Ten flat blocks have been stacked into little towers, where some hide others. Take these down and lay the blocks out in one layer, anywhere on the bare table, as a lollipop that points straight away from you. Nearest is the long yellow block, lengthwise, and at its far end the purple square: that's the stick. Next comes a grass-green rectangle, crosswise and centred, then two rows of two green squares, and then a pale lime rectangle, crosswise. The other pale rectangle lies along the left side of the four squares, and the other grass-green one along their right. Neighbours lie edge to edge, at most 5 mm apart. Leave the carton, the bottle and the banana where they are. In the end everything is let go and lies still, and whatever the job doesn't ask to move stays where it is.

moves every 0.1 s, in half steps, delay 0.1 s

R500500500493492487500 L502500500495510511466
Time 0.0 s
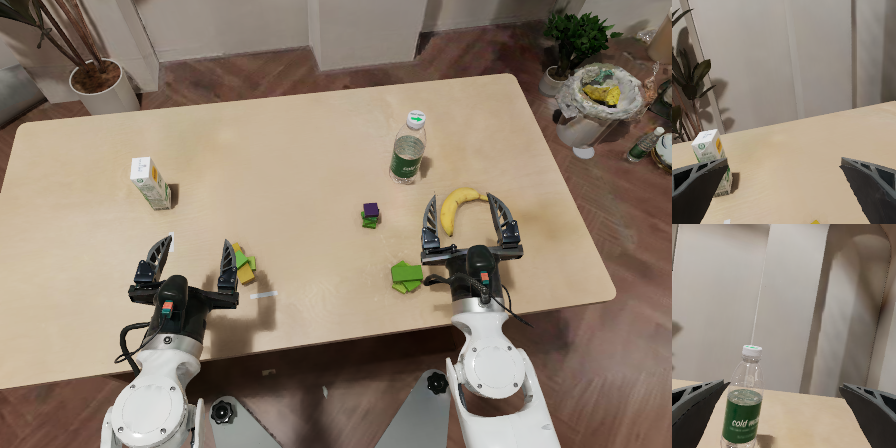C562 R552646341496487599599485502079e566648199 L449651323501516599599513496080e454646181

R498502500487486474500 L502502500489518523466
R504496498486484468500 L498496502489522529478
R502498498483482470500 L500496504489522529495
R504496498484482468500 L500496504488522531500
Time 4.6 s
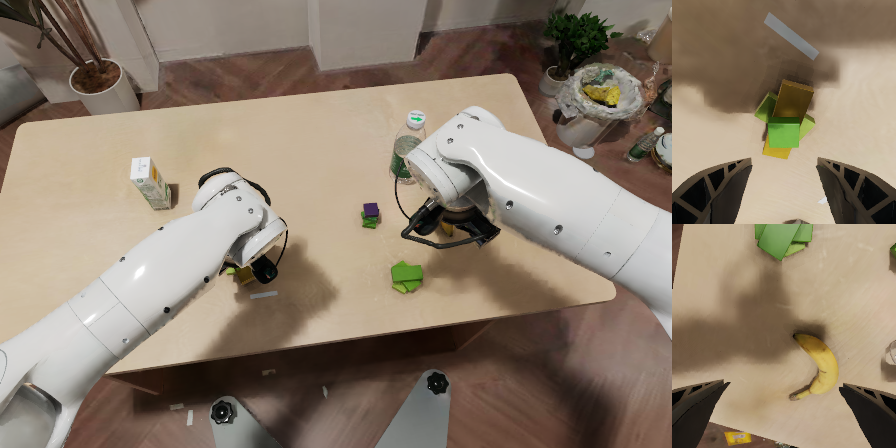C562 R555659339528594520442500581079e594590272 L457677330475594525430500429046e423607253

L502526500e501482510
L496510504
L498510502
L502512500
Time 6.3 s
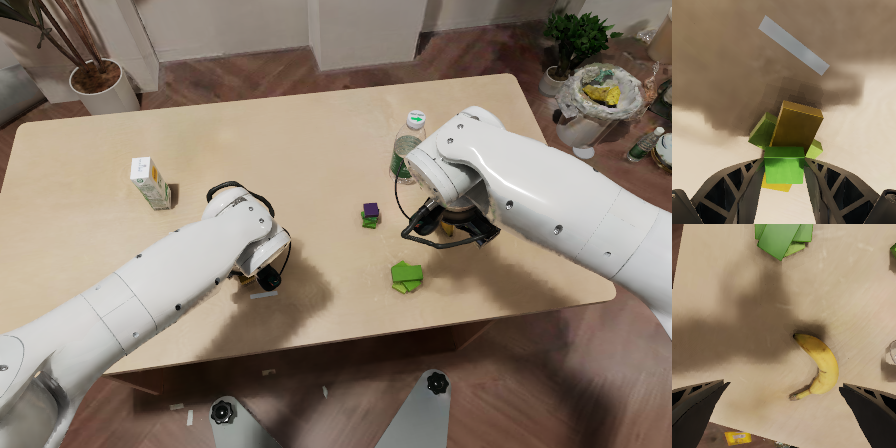C562 R555659339528594520442500581079e594590272 L457685330475594524430500429026e424605256

L500500500500500500493
L498490500
L498482500
L521476506500514500490
L543476511500528500490
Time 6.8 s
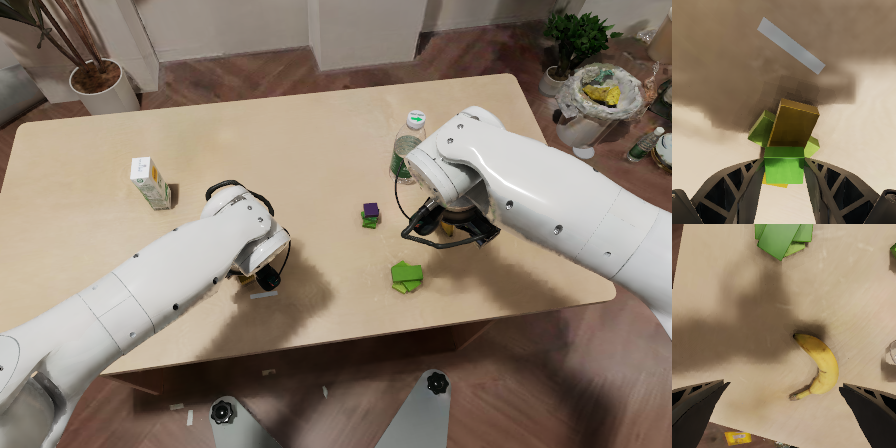C562 R555659339528594520442500581079e594590272 L458683330476594524428499430026e424604256

L563484515502532498490e516476520
L571490516502532500490e525478525
L551492512500522502490
L553496514500520500490
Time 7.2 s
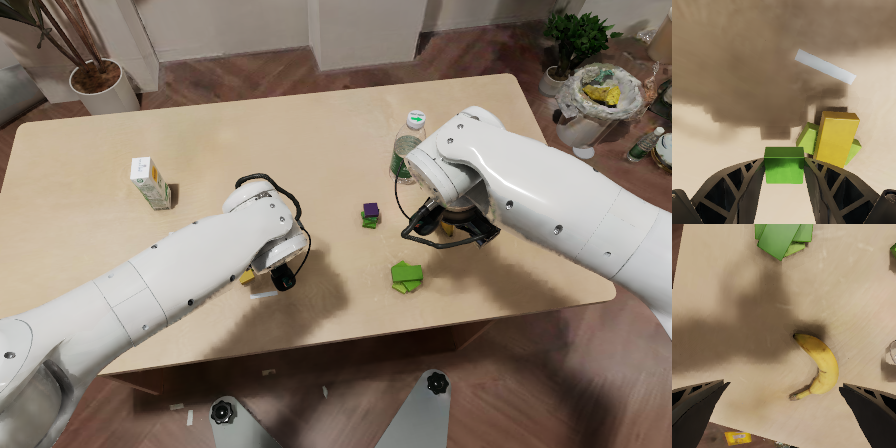C562 R555659339528594520442500581079e594590272 L470681332482594529416500446026e427601259

L562500517500524500490
L559500513502522500490
L555506512502522500490
L557510514500526500490
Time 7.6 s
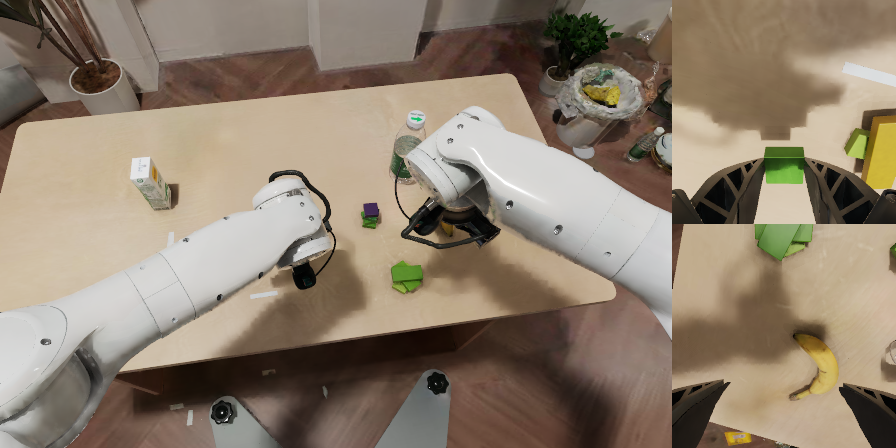C562 R555659339528594520442500581079e594590272 L482681335487594532407500462026e434601263

L553508512500522500490
L537514510502518502490
L529520507502518502490
L524522505500516500490
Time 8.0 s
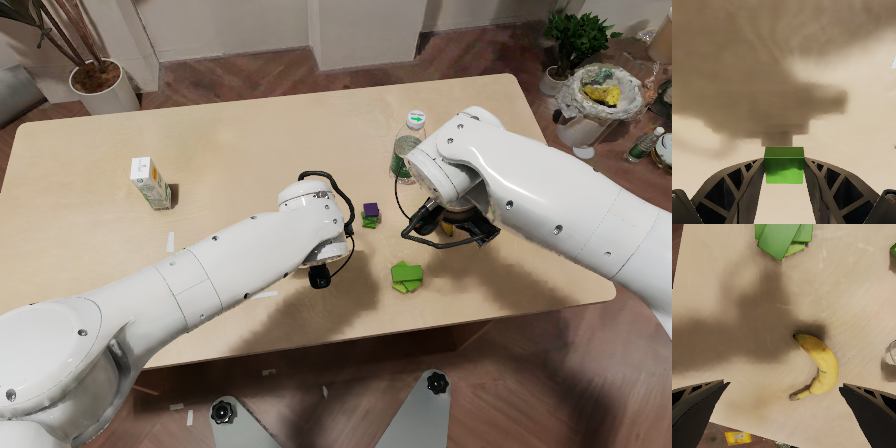C562 R555659339528594520442500581079e594590272 L491684337492594534403500477026e439601264

L518520504500512500490
L512514503500508502490
L508512499
L504514500
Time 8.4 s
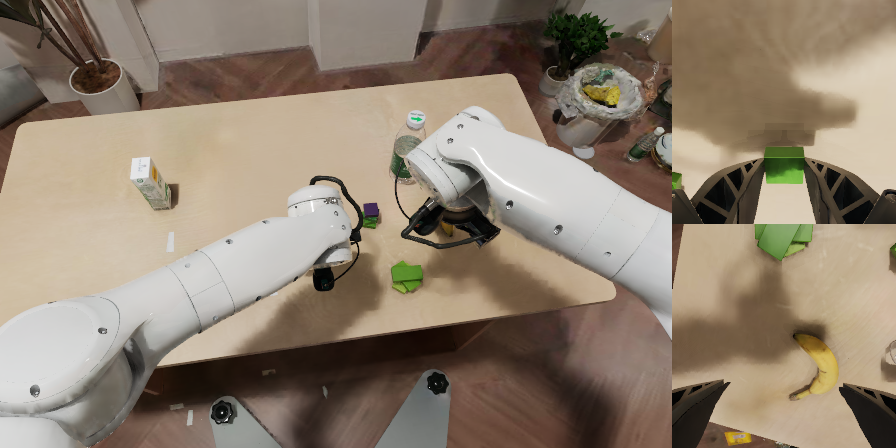C562 R555659339528594520442500581079e594590272 L494687338494594534402500483026e442602265

L500516500
L500516500
L500516500
L502512498
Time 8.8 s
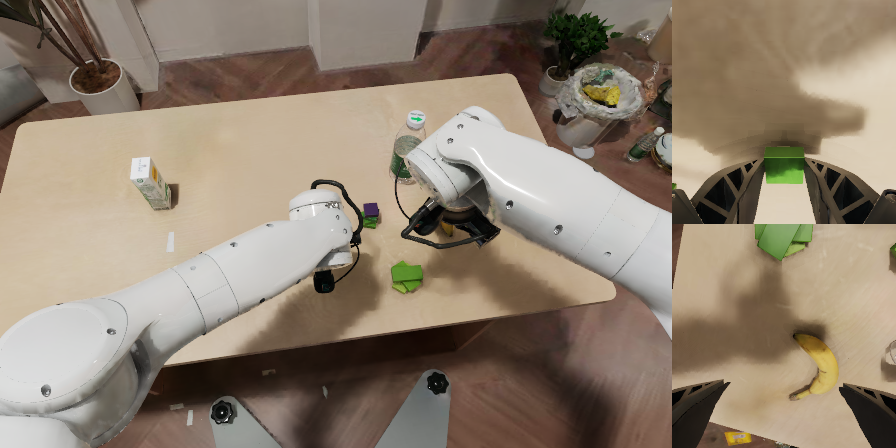C562 R555659339528594520442500581079e594590272 L494689338494594534401500483026e442603265

L500506500
hold
hold
hold
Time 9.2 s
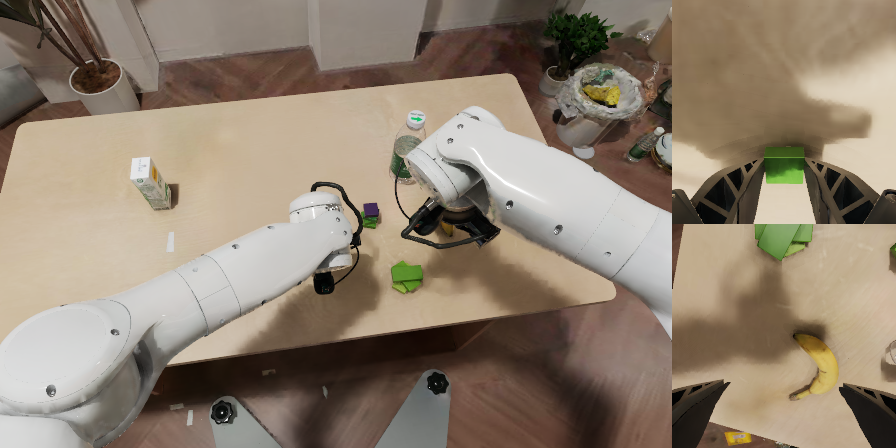C562 R555659339528594520442500581079e594590272 L494691338494594534402500483026e443604265

hold
L502500500500500500520
L502500500500500500520
L500498500500500500514
hold
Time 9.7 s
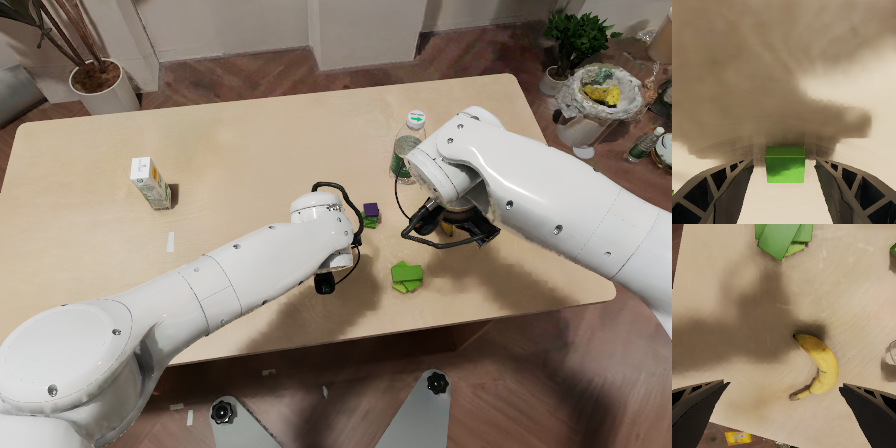C562 R555659339528594520442500581079e594590272 L494691338494594534401500483044e443604265

L500488500
L500476500
L468456494500490498500
L439446489500480498500
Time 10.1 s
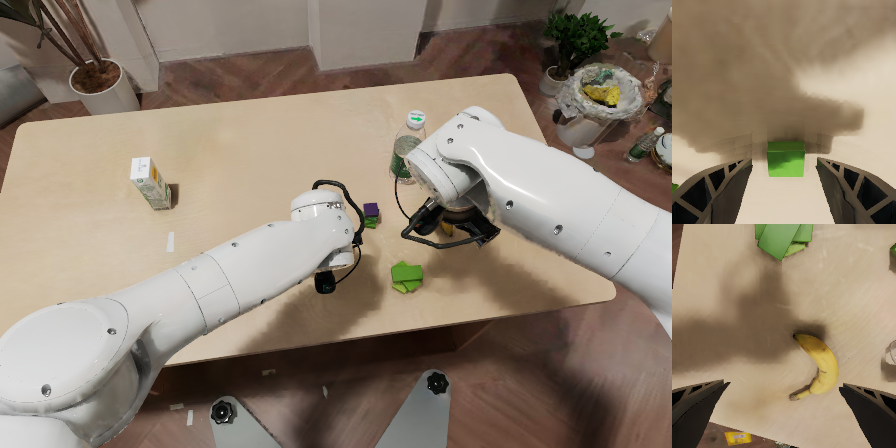C562 R555659339528594520442500581079e594590272 L493687337493594533402500481045e440602264

L425460489500480500500
L433478486500484500500
L437488487500486500500
L437492487502486498500
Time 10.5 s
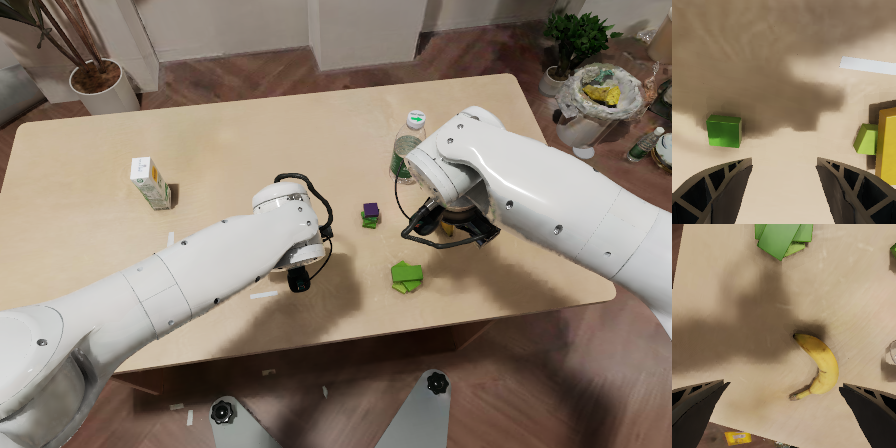C562 R555659339528594520442500581079e594590272 L478681334489594532405499468045e429600261

L437496487502486498500
L441498487500488500500
L463498492498492500500
L471502493500492500500
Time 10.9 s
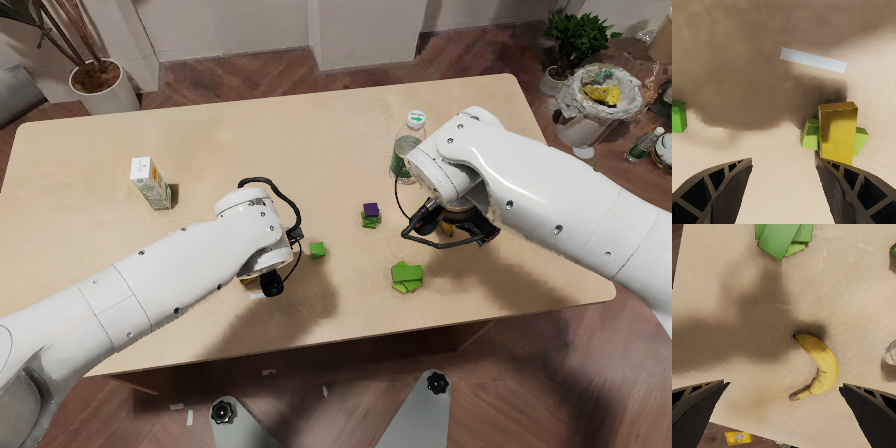C562 R555659339528594520442500581079e594590272 L468681332487594532408500461045e422599257

L473504493500490500500
L471506493500490500500
L478504496500492500500
L482504496
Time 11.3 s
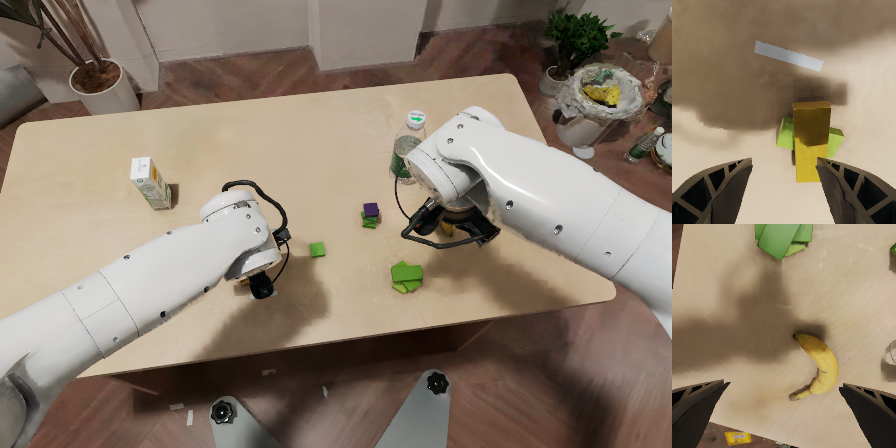C562 R555659339528594520442500581079e594590272 L462682331484594531410500456045e420599255

L484502496500496500500
L482502496500494498500
L484502496
L486502496500496500500
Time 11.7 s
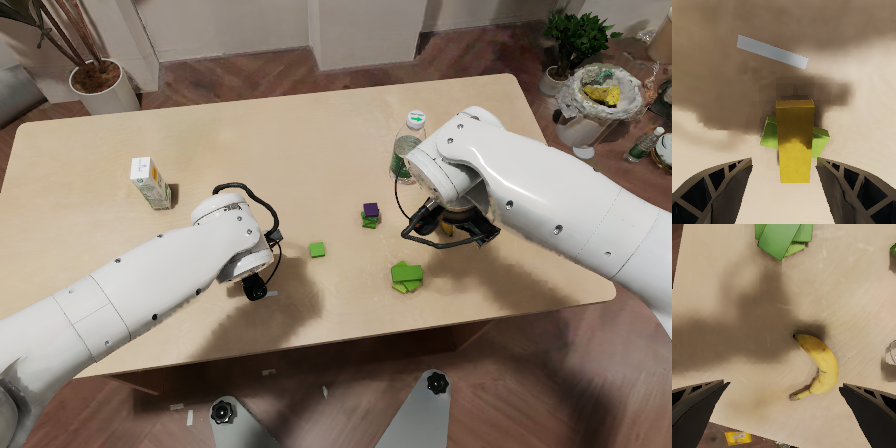C562 R555659339528594520442500581079e594590272 L459683330484594530412500453045e418599254

L492500497
hold
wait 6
L500508500
L500516500
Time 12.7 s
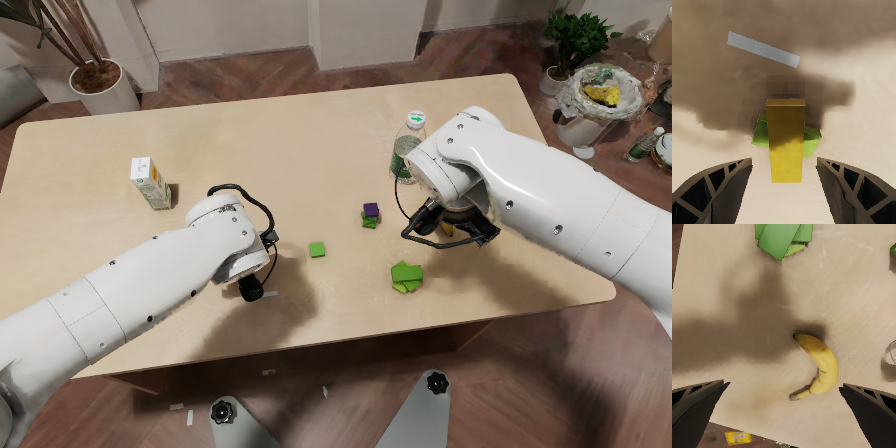C562 R555659339528594520442500581079e594590272 L458683330483594530412500452045e418599253

L498518500
L500518500
L500516500
L502516500
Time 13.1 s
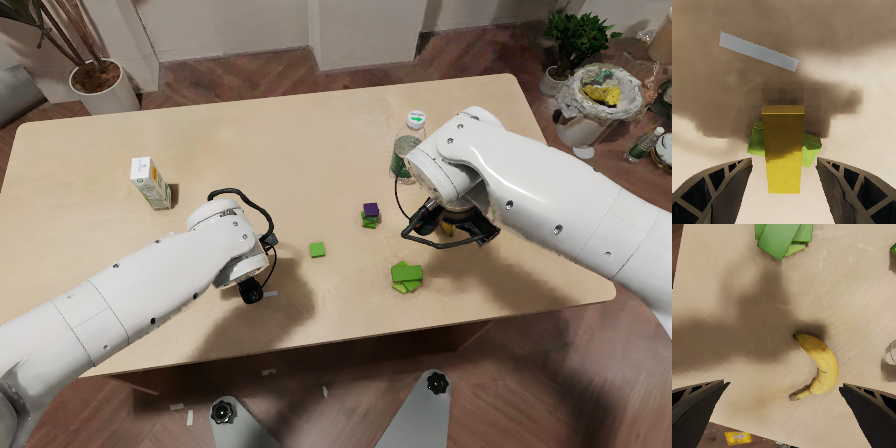C562 R555659339528594520442500581079e594590272 L457686330483594530413500451045e418600253

L502514500
L502508500
L502504500
hold
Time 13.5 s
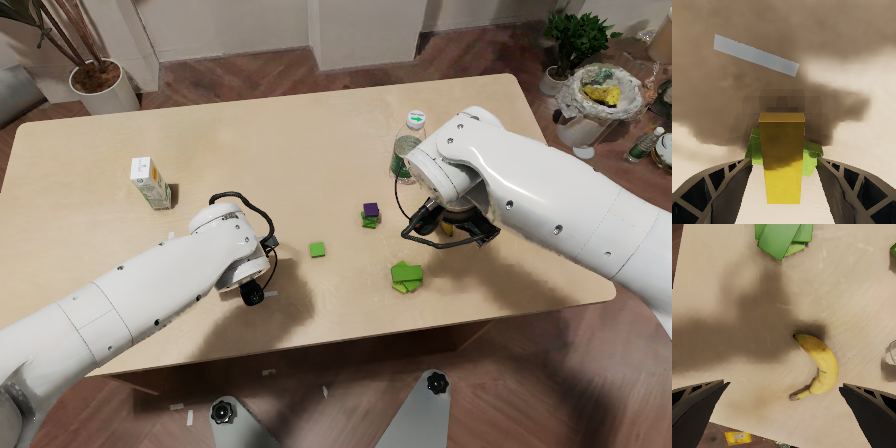C562 R555659339528594520442500581079e594590272 L457688330483594530413500452045e419601253

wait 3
L500500500500500500473
L500500500500500500473
L500500500500500500485
L500500500500500500493
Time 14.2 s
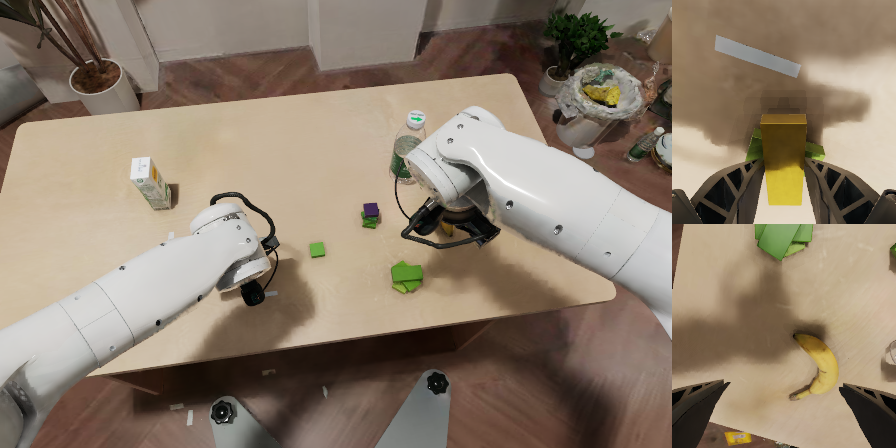C562 R555659339528594520442500581079e594590272 L458688330483594530412500452027e419601254

L500500500500500500493
L500500500500500500493
L500490500
L500482500
L526476487500506500490
L549472475500514500490
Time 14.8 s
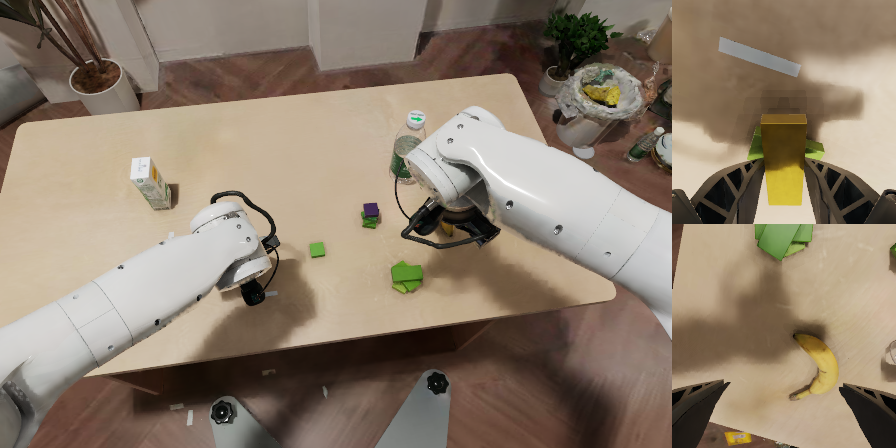C562 R555659339528594520442500581079e594590272 L459686329483594530412499453027e419601254

L562474469500518498490
L560482467500516498490
L562492465500516500490
L567496463500516500490
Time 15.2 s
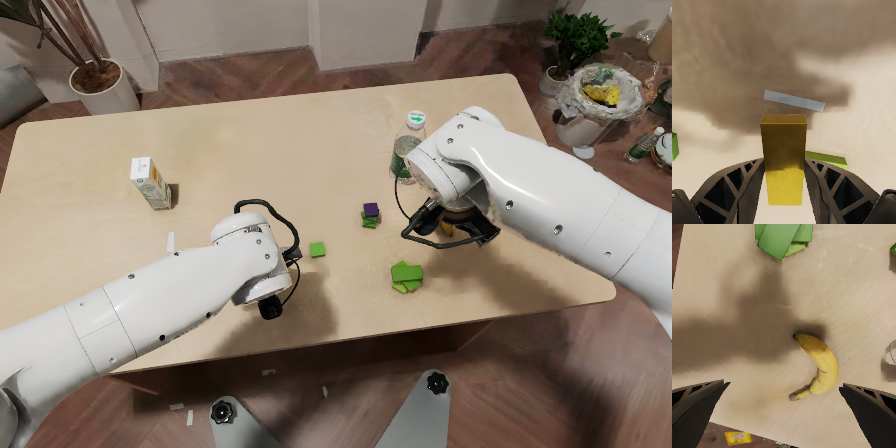C562 R555659339528594520442500581079e594590272 L470682323487594532408500462027e419600254

L543498477500508500490
L541502476500508500490
L552504470500512500490
L567506461498516500490e524496519
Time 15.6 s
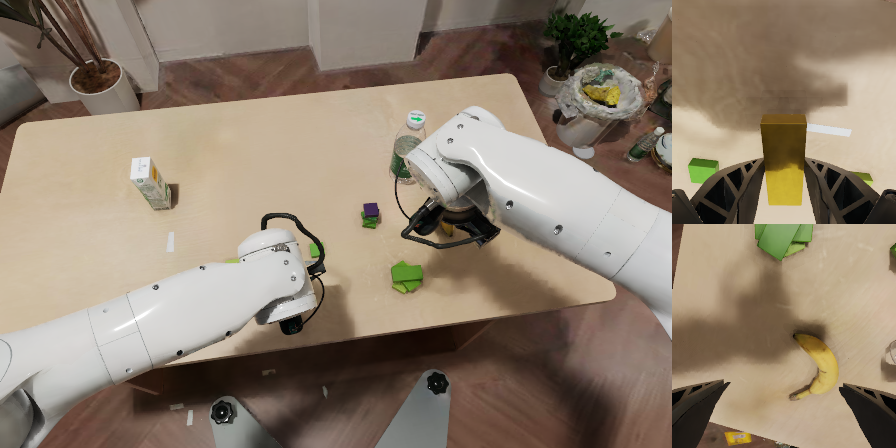C562 R555659339528594520442500581079e594590272 L482682317490594533405500470027e422600256

L541502476500508500490e516488516
L532506484500510500490
L534514482500512500490
L539518478500512500490
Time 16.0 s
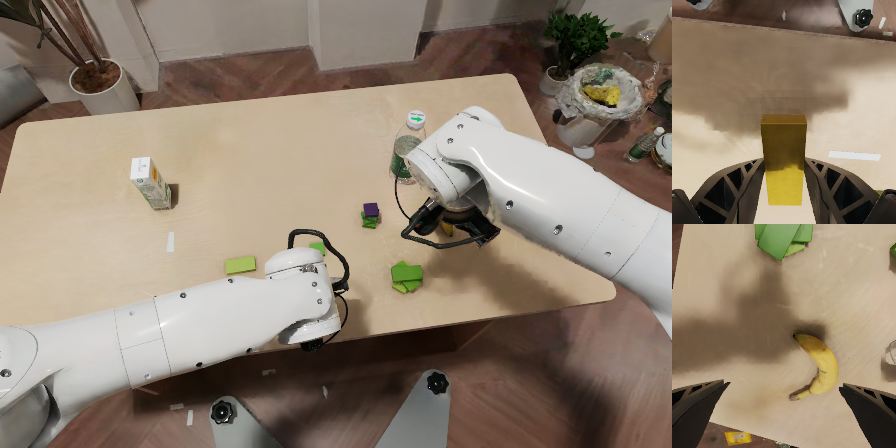C562 R555659339528594520442500581079e594590272 L489684313492594534403500476027e425600258

L531516479500508500490
L524512485500508500490
L519510488498506500490e511494509
L511512493e509492509
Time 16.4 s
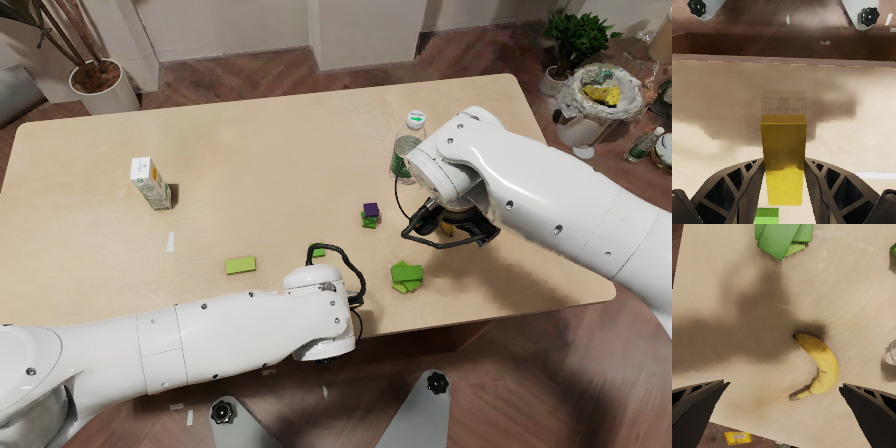C562 R555659339528594520442500581079e594590272 L494687310494594534402500482026e428602259

L502510500
L498514500
L500514500
L498516498
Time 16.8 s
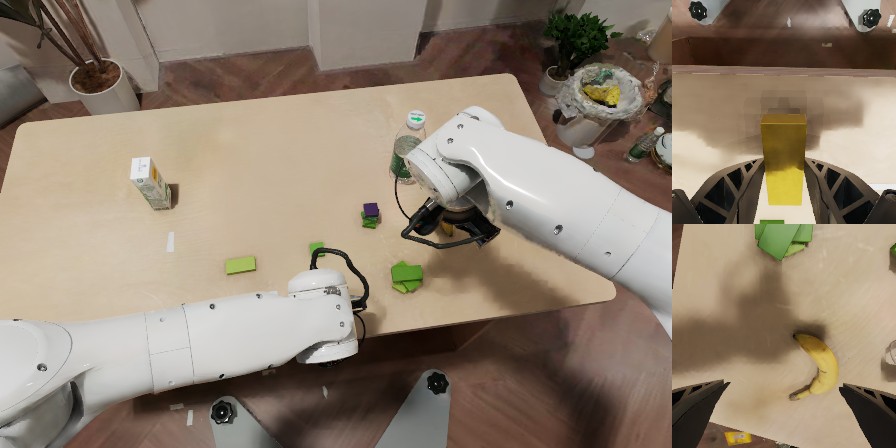C562 R555659339528594520442500581079e594590272 L495690309494594534401500483026e429602260

L500510500
L500506500
hold
hold
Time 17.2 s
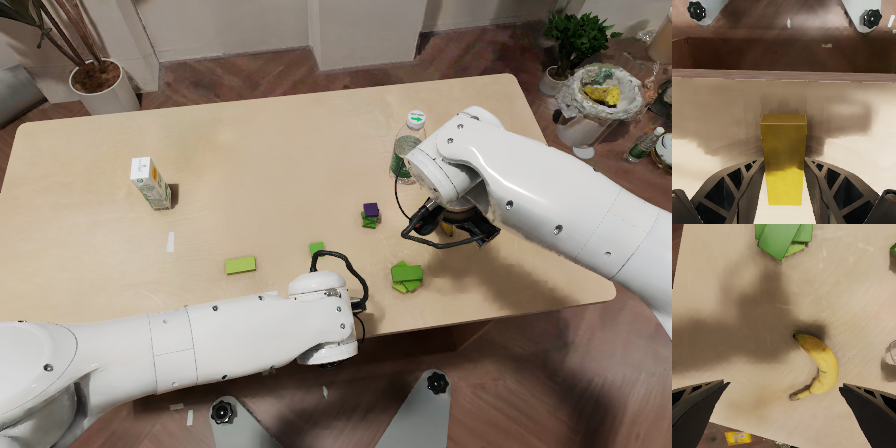C562 R555659339528594520442500581079e594590272 L495691309494594534402500483027e430602260

hold
L500500498500500500540
L500498498500500500540
L500498500500500500537
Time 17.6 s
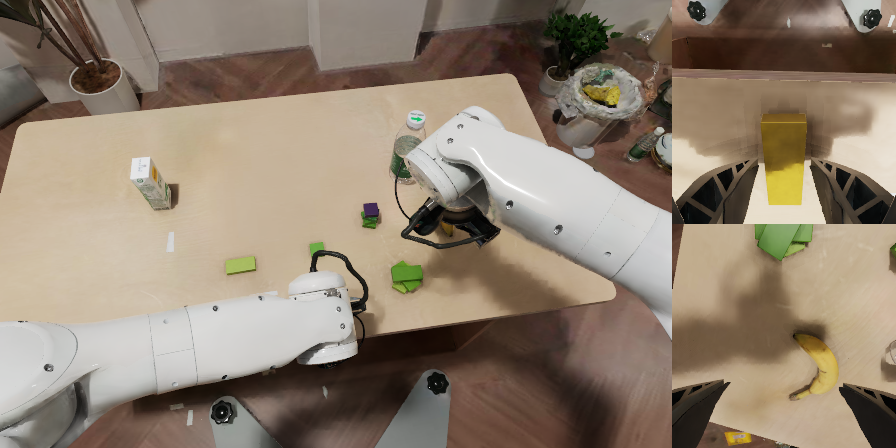C562 R555659339528594520442500581079e594590272 L495691309494594534401500483046e430602260

L500498500500500500517
L498486500500500500505
L498476500
L476466515
